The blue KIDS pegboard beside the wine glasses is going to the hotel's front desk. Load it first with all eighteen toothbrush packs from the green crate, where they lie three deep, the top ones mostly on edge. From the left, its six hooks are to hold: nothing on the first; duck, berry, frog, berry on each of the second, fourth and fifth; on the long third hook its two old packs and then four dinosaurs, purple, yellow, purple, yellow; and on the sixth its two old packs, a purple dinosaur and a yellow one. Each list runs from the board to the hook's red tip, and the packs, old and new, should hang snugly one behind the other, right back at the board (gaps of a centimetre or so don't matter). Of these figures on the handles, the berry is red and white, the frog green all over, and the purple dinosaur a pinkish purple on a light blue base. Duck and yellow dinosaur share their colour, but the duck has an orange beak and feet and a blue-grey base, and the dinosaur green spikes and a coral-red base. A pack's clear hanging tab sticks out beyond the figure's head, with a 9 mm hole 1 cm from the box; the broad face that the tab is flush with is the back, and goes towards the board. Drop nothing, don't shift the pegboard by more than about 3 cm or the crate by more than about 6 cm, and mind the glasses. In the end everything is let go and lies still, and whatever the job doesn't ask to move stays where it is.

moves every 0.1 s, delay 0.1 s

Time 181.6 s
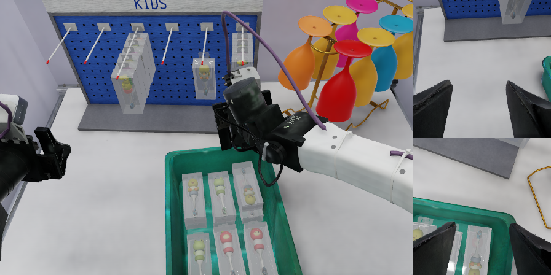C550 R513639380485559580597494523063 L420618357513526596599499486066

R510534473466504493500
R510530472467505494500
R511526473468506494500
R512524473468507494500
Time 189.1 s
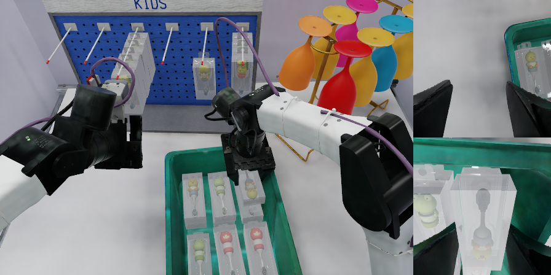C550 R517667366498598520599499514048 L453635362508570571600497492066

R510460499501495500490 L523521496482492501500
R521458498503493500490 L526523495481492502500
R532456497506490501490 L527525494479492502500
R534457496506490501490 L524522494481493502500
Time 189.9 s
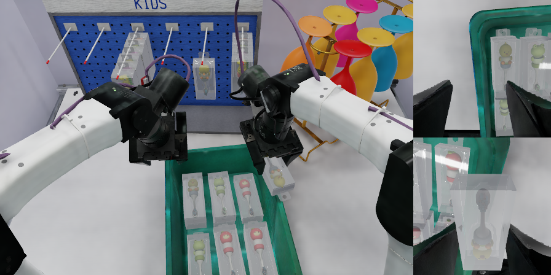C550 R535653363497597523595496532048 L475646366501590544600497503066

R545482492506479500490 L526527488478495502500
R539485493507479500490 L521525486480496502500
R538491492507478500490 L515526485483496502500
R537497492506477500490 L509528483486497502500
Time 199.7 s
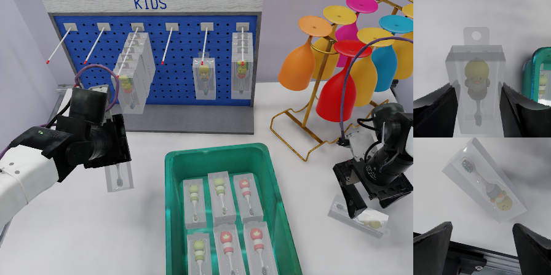C550 R580667343492599513597504525071 L440645372500567574599488510048

R505495509503528499500 L471477532536501498490
R506495510504530499500 L466476533539500499490
R507494509504532499500 L472469537542502501490
R507494509504532500500 L477462539544503503490
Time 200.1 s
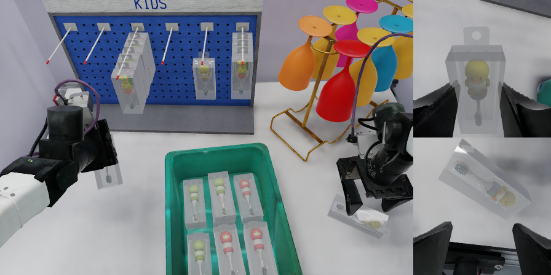C550 R580667343496599514600504499071 L430650377498551586598486510048

R507495509503533500500 L481452539545504505490
R506496508503533500500 L484447539545504506490
R506496509502533500500 L487441537544505507490
R506496509502533499500 L489436534544505508490
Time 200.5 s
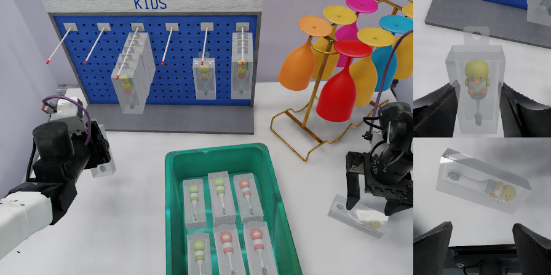C550 R581667344500599514596504471071 L425648387499526597599488505048

R507496508502533499500 L493427531544506509490
R508496508502533499500 L495420528544506510490
R508496507502533499500 L497422527541506510490
R508496507502533499500 L498424527537506509490
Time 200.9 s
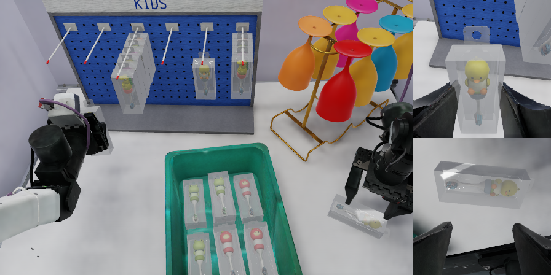C550 R582667344503599514585505448071 L425641395502504600600492498048

R508496506501531499500 L498432529531504507490
R508496505501529499500 L499434529527503506490
R508496504500525499500 L498441524523502504490
R508496503500526499500 L498450513519502503490
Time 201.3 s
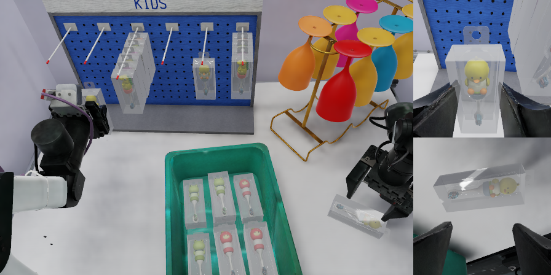C550 R582667345506599513569505428071 L425635404504490599600496495048

R508496503500527499500 L498457505516502503490
R508496502499530499500 L498460500514502503490
R508496502499531499500 L498461500514501502490
R508496502498532499500 L497462500513501502490
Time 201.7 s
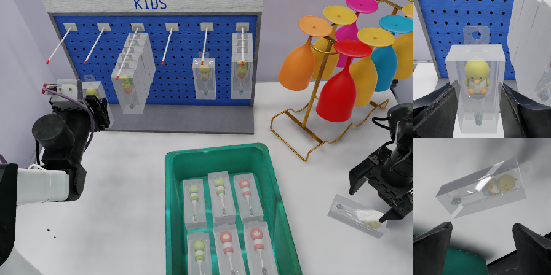C550 R583667345508599510550505414071 L425633406505488599600497494048

R509497502498533498500 L497462500513501502490
R509497501498533498500 L497464499513501502490
R509497502498533497500 L497471498511500501490
R509497501498533497500 L499479497507500501490
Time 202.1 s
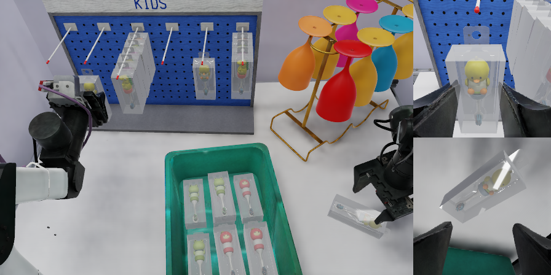C550 R583667345510599506521504402071 L425627407506480598600499493048

R509497501497533497500 L500486497504500500490
R510498500497533497500 L500492498
R510498500496533496500 L500496499
R510498500496533496500
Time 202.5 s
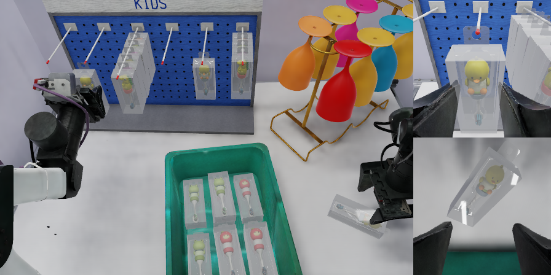C550 R584667345511599501496502400071 L425623406507476597600499493048

R510499499496533495500 L499504501
R510500499496532495500 L500504500
R509501498495532494500 L500504500
R508503498495525495500 L499504500
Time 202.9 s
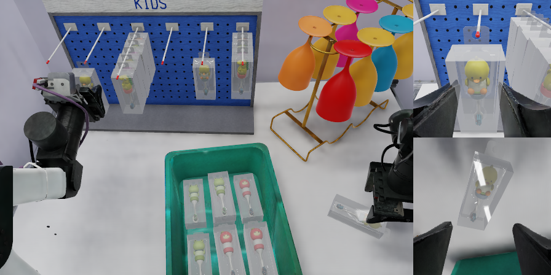C550 R585667344512599496467501406071 L425623406507476597600499493048

R507506499496519495500 L499504500
R507507499496514496500 L500504500
R506509499496511496500 L500504500
R505511498496509496500 L499504500
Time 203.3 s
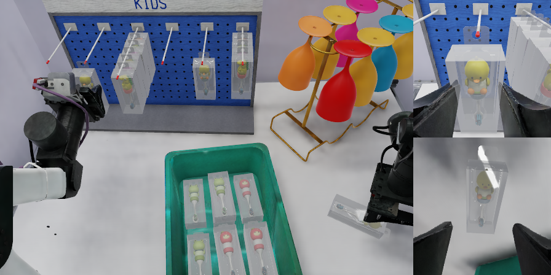C550 R586668344513599493452500412071 L425623406507476597600499493048

R505509497496506497500 L500503500
R504508497496503497500
R504506498497501497500
R504506498497501497500
